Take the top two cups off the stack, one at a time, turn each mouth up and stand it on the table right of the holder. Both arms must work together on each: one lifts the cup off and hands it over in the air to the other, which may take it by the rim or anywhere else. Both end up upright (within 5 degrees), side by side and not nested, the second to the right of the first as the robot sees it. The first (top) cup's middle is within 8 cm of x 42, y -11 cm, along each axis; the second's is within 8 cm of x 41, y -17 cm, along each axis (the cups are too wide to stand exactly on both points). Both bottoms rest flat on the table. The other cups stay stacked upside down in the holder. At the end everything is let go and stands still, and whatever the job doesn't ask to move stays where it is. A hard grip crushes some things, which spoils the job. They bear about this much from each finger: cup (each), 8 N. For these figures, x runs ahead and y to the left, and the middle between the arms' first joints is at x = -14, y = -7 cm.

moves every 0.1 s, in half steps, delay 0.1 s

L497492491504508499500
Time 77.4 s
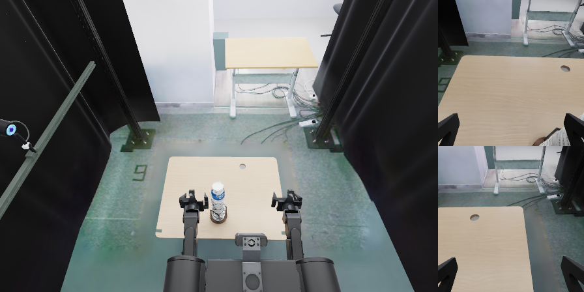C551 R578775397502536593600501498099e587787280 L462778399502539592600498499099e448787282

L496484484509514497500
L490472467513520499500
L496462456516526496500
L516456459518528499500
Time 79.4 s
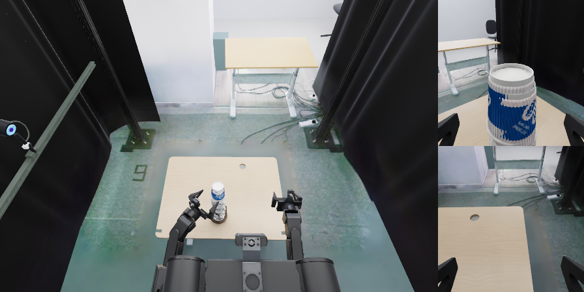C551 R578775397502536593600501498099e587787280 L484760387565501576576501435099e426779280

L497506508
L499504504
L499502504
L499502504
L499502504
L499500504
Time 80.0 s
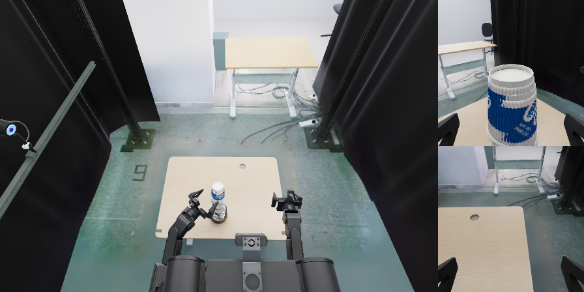C551 R578775397502536593600501498099e587787280 L484761387566501575575501434099e425778281

L499498504
hold
hold
hold
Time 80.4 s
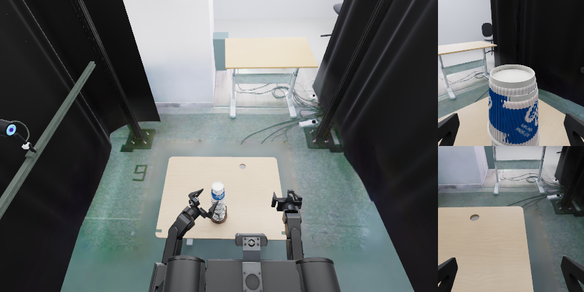C551 R578775397502536593600501498099e587787280 L483761388566501575575501434099e425778283

hold
L517496517
L529492533
L528488531
L528494523
L525504520
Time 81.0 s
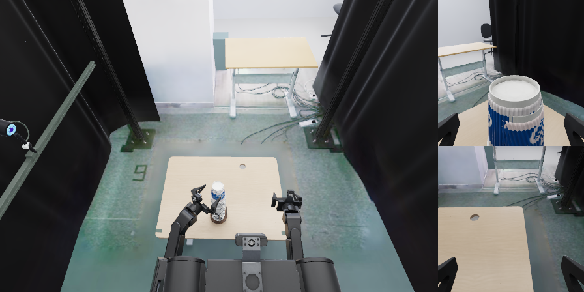C551 R578775397502536593600501498099e587787280 L487759393566501575575502434099e427779289

L527498521
L524496519
L520498514
L517500511
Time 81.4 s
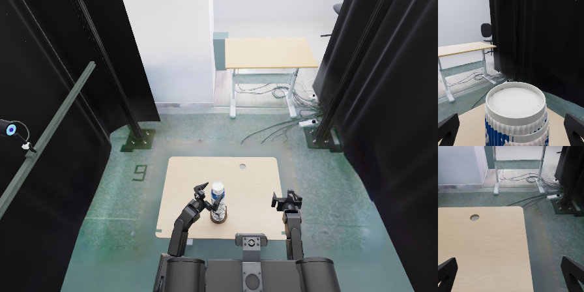C551 R578775397502536593600501498099e587787280 L490759396566501575575502434099e429780292

L517500511500500497482
L517498511500500497482
L520500511500500497490
L515498507500500497481
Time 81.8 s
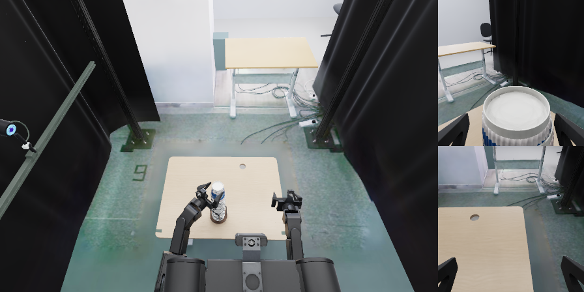C551 R578775397502536593600501498099e587787280 L492759398566501575575502434080e431780294

L511500503500500497481
L507498501500500497489
L507498501
L507498501
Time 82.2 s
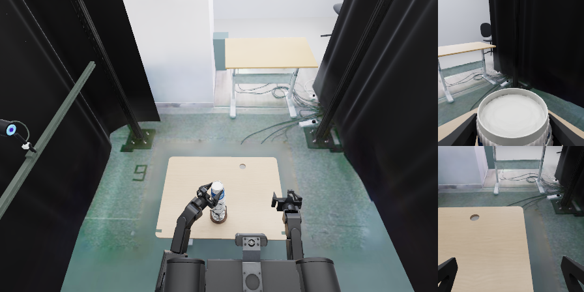C551 R578775397502536593600501498099e587787280 L492759399566501575575502434062e431781295

L508498500
L506498500
hold
hold
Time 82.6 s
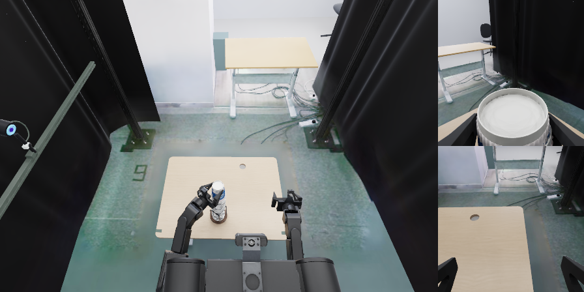C551 R578775397502536593600501498099e587787280 L493759399567500575575501433062e432781295

L501498499500500500495
L501496499500500500495
L500466500500500500495
L500436500500500500509
L500432497
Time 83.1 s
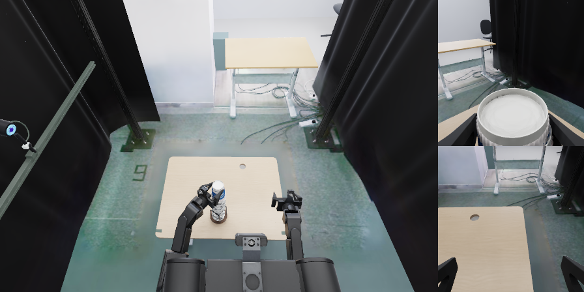C551 R578775397502536593600501498099e587787280 L493757400566505575575499434062e432781297

L504418493509502497500
L500418494
L499406496507500499500
L499426493508500500500
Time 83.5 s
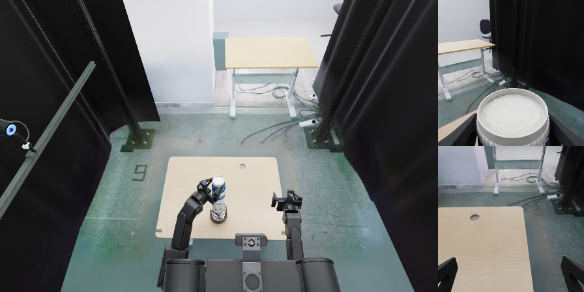C551 R578775397502536593600501498099e587787280 L494744400566504575575499434062e433780302

L500432492507500499500
L499434493
L500440494528502523500
L500460492552502547500
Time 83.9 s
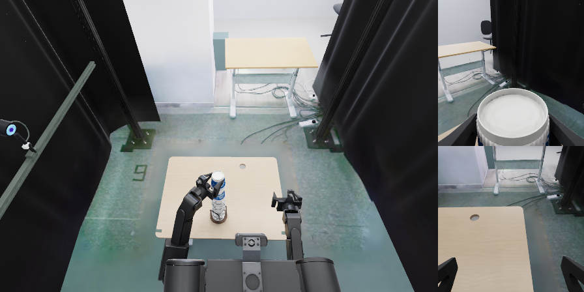C551 R578775397502536593600501498099e587787280 L495732400566500575575508434062e431777308

R497496497 L493496493560500570500
R496492496 L493500493569500584500
R489482489500498500500 L499490490571504584500
R482466481503494500500 L500486489573504583500
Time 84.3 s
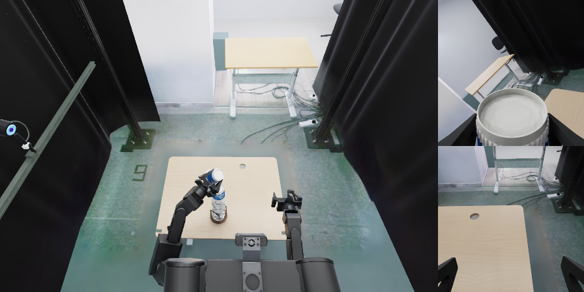C551 R578775396502538593600501498099e587787280 L493733402564500577552573456062e421770312

R471450476503488500500 L504492484571504584500
R464448469500482500500 L506492480570506583500
R459442467501476499500 L506492480563506576500
R464438466501472496500 L504496484555506567500
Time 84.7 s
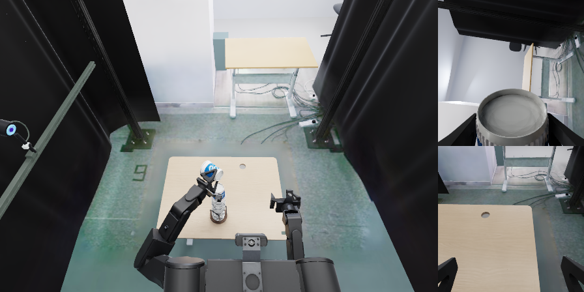C551 R571767392491539592600503508099e589786280 L492732401564500577498600502062e410760317

R462436470501470496500 L523502486541506550500
R461432474504470496500 L537508489528504537500
R462432484507474496500 L561510488522504528500
R463440488506476497500 L574510489521504524500
